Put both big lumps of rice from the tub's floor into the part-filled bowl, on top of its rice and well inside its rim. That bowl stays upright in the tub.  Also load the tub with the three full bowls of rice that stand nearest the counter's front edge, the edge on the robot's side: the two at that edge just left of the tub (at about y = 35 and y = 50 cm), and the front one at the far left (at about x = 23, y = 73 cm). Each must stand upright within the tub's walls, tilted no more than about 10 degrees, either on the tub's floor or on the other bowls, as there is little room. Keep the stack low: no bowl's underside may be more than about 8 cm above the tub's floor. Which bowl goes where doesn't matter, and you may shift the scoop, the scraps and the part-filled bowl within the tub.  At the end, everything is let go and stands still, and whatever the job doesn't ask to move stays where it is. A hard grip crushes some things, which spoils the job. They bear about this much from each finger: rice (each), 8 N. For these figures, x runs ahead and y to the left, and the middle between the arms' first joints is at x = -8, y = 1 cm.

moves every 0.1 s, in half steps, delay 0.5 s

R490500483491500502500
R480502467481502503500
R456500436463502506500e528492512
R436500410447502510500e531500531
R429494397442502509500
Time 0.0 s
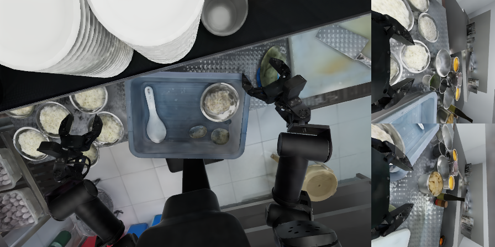C604 R562662270462561570587498550103e583612141 L396666225500561579600498501103e443614104

R426492401447502512500
R451486451469500508500
R465498445463504498500e602466580
R463504415448508494500e621450594
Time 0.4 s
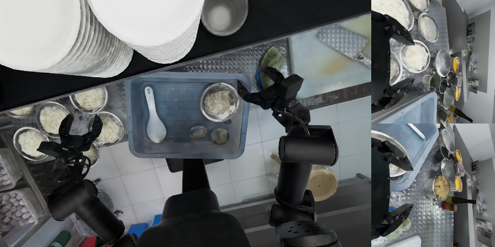C604 R555664256460575552588515546103e585612143 L396666225500561579600498501103e443614104

R441516376441508482500e622440590
R431524344437510466500e609442593
R432546311434512444500e575462596
R438568282433514426500e530492595
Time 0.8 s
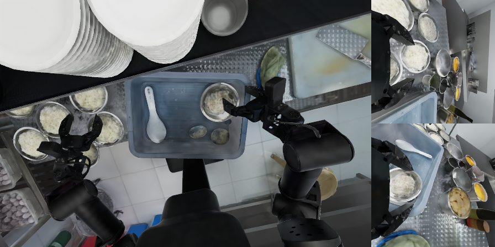C604 R543664242455583532586531540103e590613152 L396666225500561579600498501103e443614104

R448590261432512417500e514498614
R454604247433506411500e510490667
R470610255439500421500e495494654
R497612277449496430500e476504618
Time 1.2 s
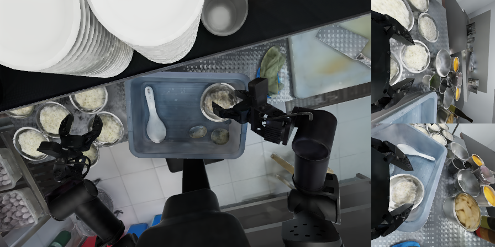C604 R529667235460588524588530536103e599610162 L396666225500561579600498501103e443614104

R517594326463496446500e472506577
R516566384478496467500e477508546
R503526459492496490500
R498504499
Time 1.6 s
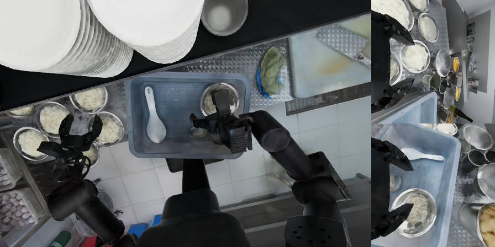C604 R514675216479597507595519526103e600610173 L396666225500561579600498501103e443614104

hold
hold
hold
R499506498
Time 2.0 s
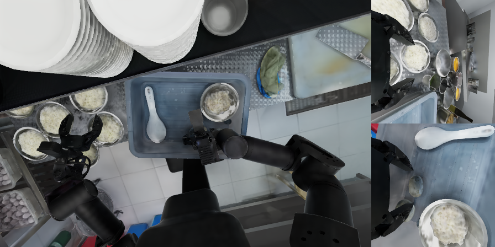C604 R516688192503599490597500525103e597611185 L396666225500561579600498501103e443614104

R497510497
R497520495
R498528493500498500500e497498518
R500534494e498496522
R504534499
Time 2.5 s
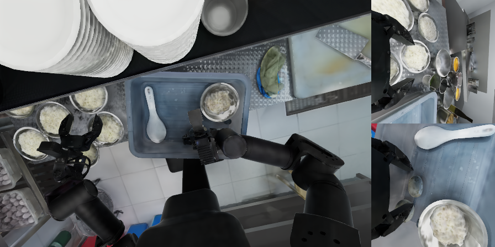C604 R516688193503599490597500525103e596611185 L396666225500561579600498501103e443614104

R504532499
R503530497
R501522496
R501514498
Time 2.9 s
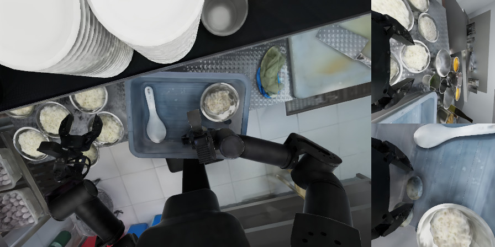C604 R515694192502599490597500526103e595611186 L396666225500561579600498501103e443614104

R499506498500500500484e501496513
R500502500500500500484e501496513
R501500502500498500487
R500500500500498500494
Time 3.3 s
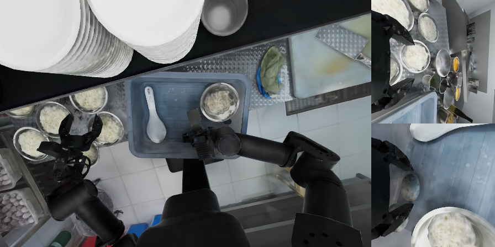C604 R515699191503599490597500526103e595611188 L396666225500561579600498501103e443614104

hold
hold
hold
R502490501
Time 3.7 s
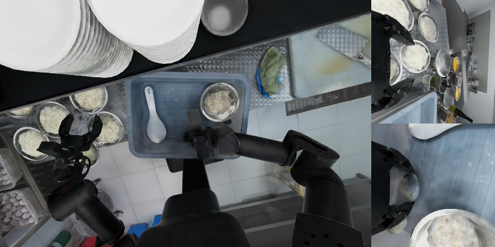C604 R515699191503599490597500526089e594611189 L396666225500561579600498501103e443614104

R501478502
R503450511504500501500
R504430522507502504500
R512418532511502505500
R521412537513500504500e543460526
R516432531512500503500e534462528
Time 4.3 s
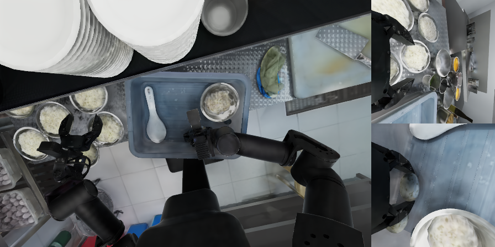C604 R516698191503599490596500527089e596610189 L396666225500561579600498501103e443614104

R510454524510500503500
R506476510
R501490502
R501496502
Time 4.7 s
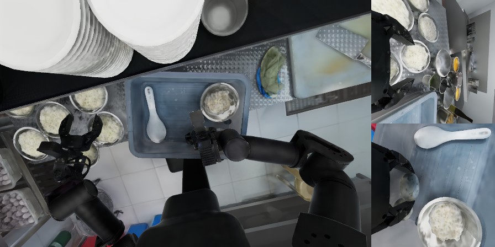C604 R519681197501600497597500526089e601605191 L396666225500561579600498501103e443614104

R501498504
hold
hold
hold
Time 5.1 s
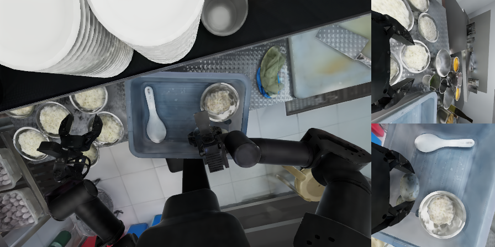C604 R520677198500600500596500526089e604602194 L396666225500561579600498501103e443614104

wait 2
R506496514
R512494530498498499500
R524490569498496499500
R535488599498496499500
R542490619502496499500e515444564
R544494620502496499500e508446560
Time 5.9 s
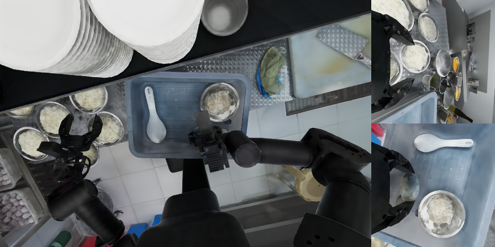C604 R521676200500600499596500526089e605600196 L396666225500561579600498501103e443614104

R543500614501494496500
R541508607499496498500
R529520583
R520530562501500498500
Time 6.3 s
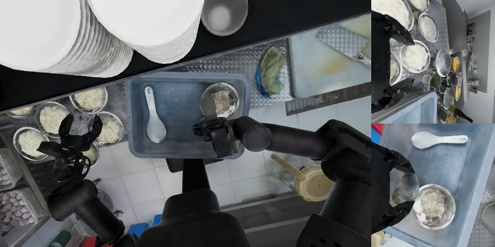C604 R526675214500600496596501530089e607595202 L396666225500561579600498501103e443614104

R508542525
R500550506
R498544493
R500536492e491506504
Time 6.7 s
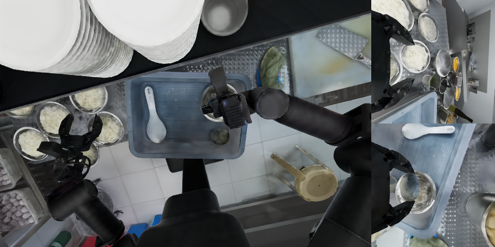C604 R535677235502600495595500533089e606589210 L396666225500561579600498501103e443614104

R500524494
R501514498
R498508499
R499504498
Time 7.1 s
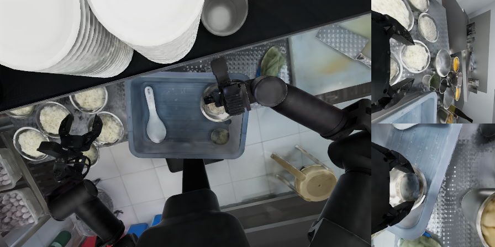C604 R535685237502600495594500533089e604590212 L396666225500561579600498501103e443614104

hold
hold
hold
hold
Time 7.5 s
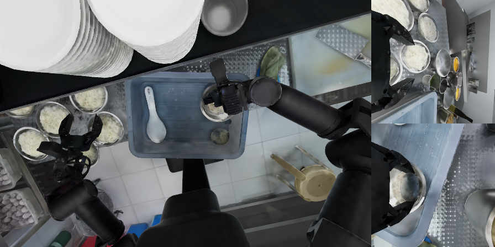C604 R535688237502600495594500533089e603591212 L396666225500561579600498501103e443614104

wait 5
R500500500500500500508
R500500500500500500508
R499500502500500500507
hold
hold
hold
hold
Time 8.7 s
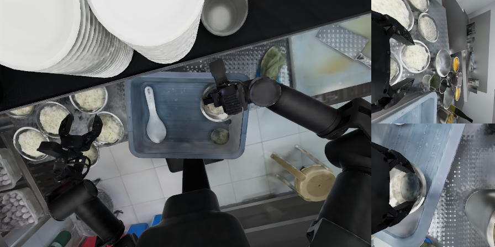C604 R535688237502600495594500533094e603591212 L396666225500561579600498501103e443614104

R500488500
R499478502
R502456492500496500506
R505440483498492499506
R508454448495486496505
R512474420491480493500
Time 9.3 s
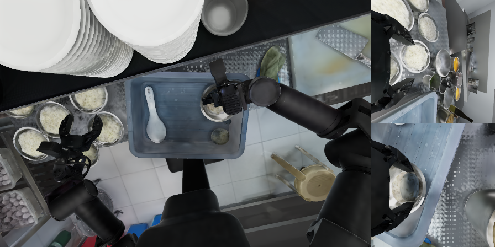C604 R535687236502600494594500533097e604590212 L396666225500561579600498501103e443614104

R513496385486476492500
R515506371486474492500
R514518373486476492500
R516528384487480494500e497512489
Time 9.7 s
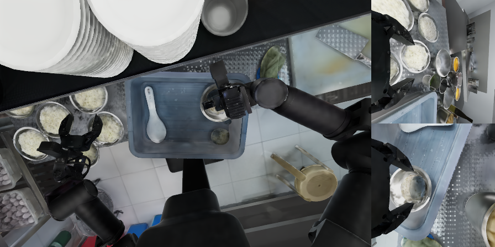C604 R535678232503600493593500538102e606589212 L396666225500561579600498501103e443614104

R511538399489484495500e491514493
R511542416491486495500
R506534441493490496500
R506524456495494496500
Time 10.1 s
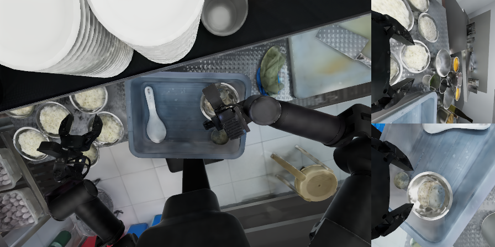C604 R538679209511598485585499553103e607590209 L396666225500561579600498501103e443614104

R504512478
R503504488
hold
hold
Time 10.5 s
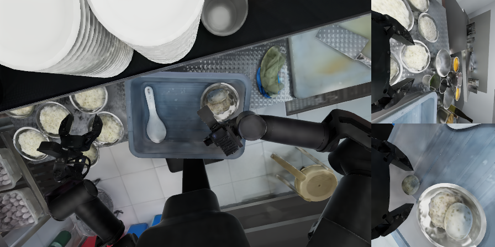C604 R539686192515597480579500561103e605593207 L396666225500561579600498501103e443614104

hold
R502506499
R505510497
R506520493
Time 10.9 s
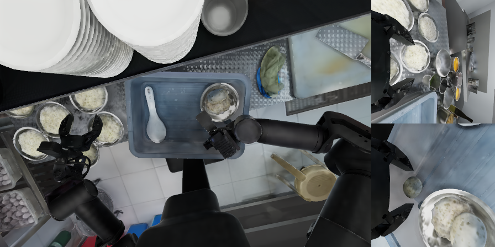C604 R540688190516597480578500562103e605595206 L396666225500561579600498501103e443614104

R509528490
R510532488
R508532488e495502505
R505530489e492502506
R505528495
R504520499
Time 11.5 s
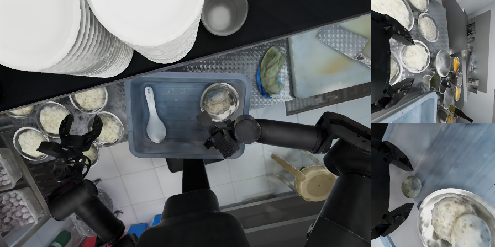C604 R541692190516597481578499562103e604595206 L396666225500561579600498501103e443614104

R503514497
R501508496500500500486
R501502496498500499486
R501500498498500501488
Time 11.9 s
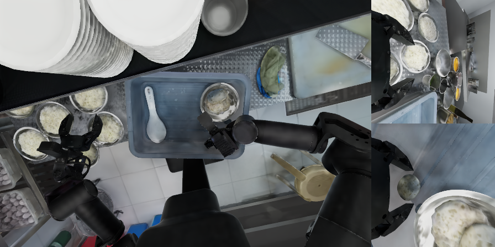C604 R542698188516597480578500562103e603596206 L396666225500561579600498501103e443614104

R500500500500500500494
hold
hold
hold
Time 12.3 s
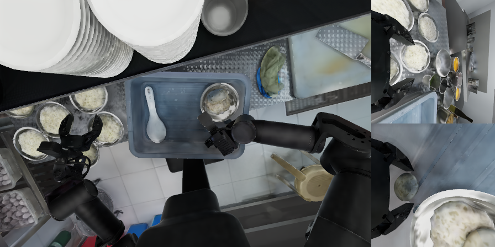C604 R542699187516597480578500562093e603597205 L396666225500561579600498501103e443614104

R497490503
R496480505
R495454511503500503500
R493434517505500505500
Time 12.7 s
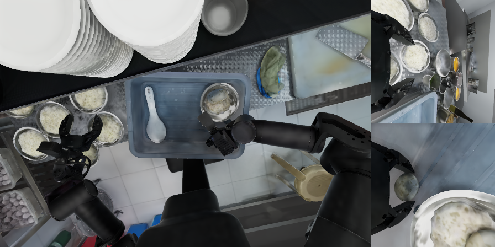C604 R542699187516597480578500562091e603597205 L396666225500561579600498501103e443614104

R495418517508500508500
R500410516512500510500
R501428511510500507500
R500452506507500506500
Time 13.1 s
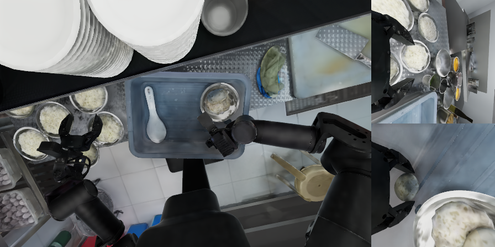C604 R542695187516597480578499562091e605594206 L396666225500561579600498501103e443614104

R499476504
R499492504
hold
hold
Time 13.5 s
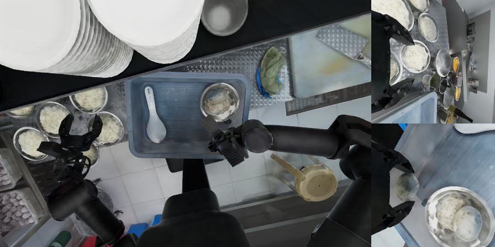C604 R542679190511599487578500562091e611587205 L396666225500561579600498501103e443614104

hold
hold
hold
hold
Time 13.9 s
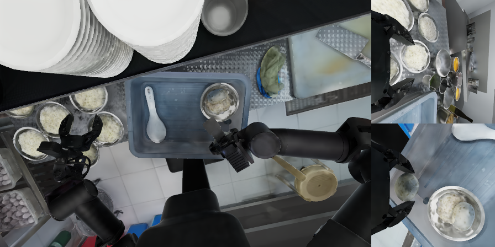C604 R542677190510599488578500562091e613585205 L396666225500561579600498501103e443614104

hold
R500494516505504504500
R497490534509508505500
R495482569516518509500
R490476597523524513500
R493480614528528512500
R490490611527528514500
R493506600523524513500
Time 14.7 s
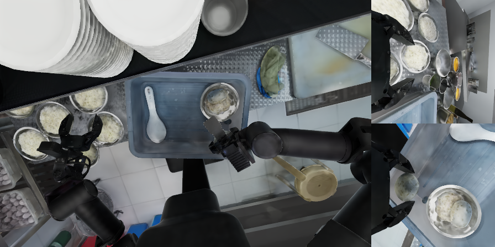C604 R541675195506599491581500558091e615582205 L396666225500561579600498501103e443614104

R497518584518520509500
R501534550511514505500
R500544523505508504500
R501544498
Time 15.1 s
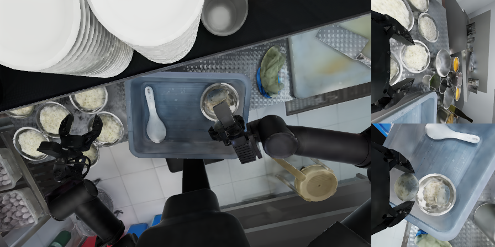C604 R539672215497600508590499543091e618577204 L396666225500561579600498501103e443614104

R502538492
R500526492
R502516494
R501508496
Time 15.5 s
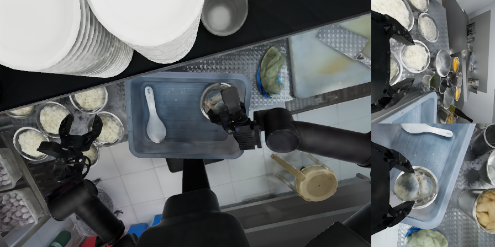C604 R538679228493598518594500534091e618577203 L396666225500561579600498501103e443614104

R501506496
R499504496
R499504496
R501504496
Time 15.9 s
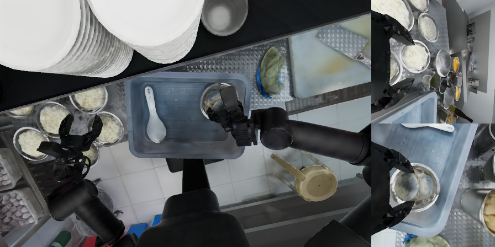C604 R538683227493598518594500533091e617580203 L396666225500561579600498501103e443614104

R501504496
R501502496
hold
hold
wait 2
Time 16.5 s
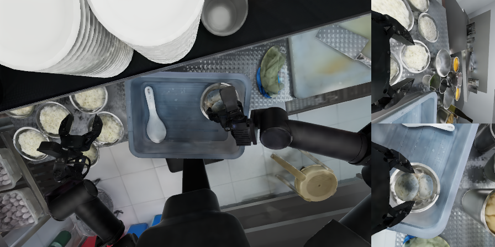C604 R538683227493598518594500533091e617580203 L396666225500561579600498501103e443614104

hold
R500500500500500500508 L501500490499494496460
R500500500500500500508 L502502478497486489460
R500498500500500500507 L507504454494472478460e531486477
L509504436493460471460e547482474
R501480496 L510508420491456466464
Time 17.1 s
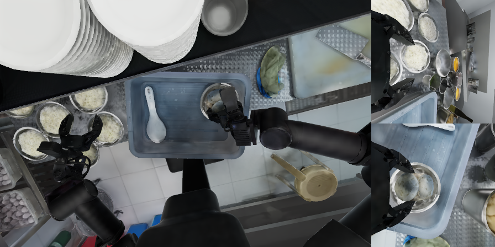C604 R538683227493598518594500533091e617580203 L396666224500561579600498501101e445613103

R504464495 L511508416490452462474
R504434499 L507506415489450464487e511456445
R510412503 L505510408487452465500e501448438
R535410516 L506520404485452465500
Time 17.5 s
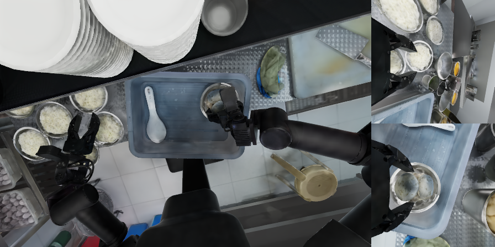C604 R538683227493598518594501533099e618579203 L397666217495564577597485519056e449612101

R560418525 L505524406485452463500
R586436534 L509528409487452463500e507446452
R599448538 L507530408487452463500e503442451
R585466532 L514534411487456463500
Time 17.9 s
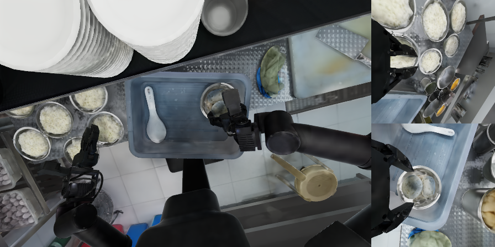C604 R540672224493598516594501533099e621571201 L400667202488571570576461552031e455605093

R558476524 L512530418487458465500
R526488511 L508522442490468475500e499462475
R512494510 L505516460494480486500e488464476
R501498504 L508510477496494493500
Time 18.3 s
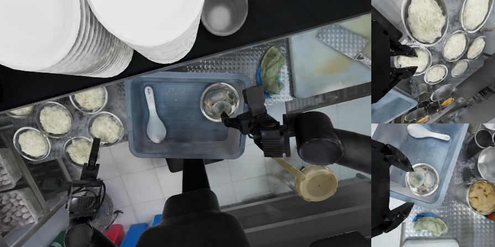C604 R555659229492598516594502534099e627554197 L402671185486579560540449577031e457596084

R501498504 L505504489
R501498504
R501498504
hold
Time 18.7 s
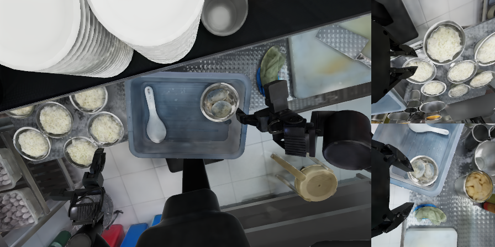C604 R562656231493598517594501533099e629544192 L403675174488585552511449585031e457589079

hold
hold
hold
L501506502
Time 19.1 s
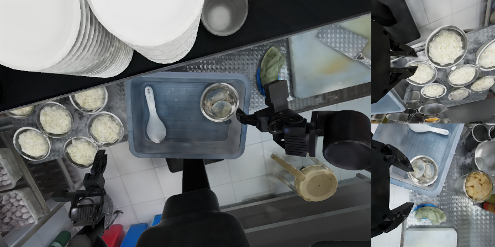C604 R562656231493598517594500533099e629544192 L403675173489585551510450586031e456587078

L501510504
L500520515e470496496
L500526521e456498494
L505532520
L501532519
L496528524e459508505
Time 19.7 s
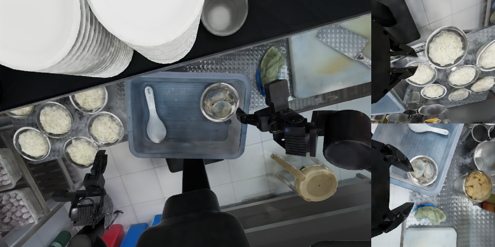C604 R562656232493598518594500533099e629544192 L403677173489585551510450586031e454588078

L496528524e449502503
L503528518
L502528517
L498518516e469504506
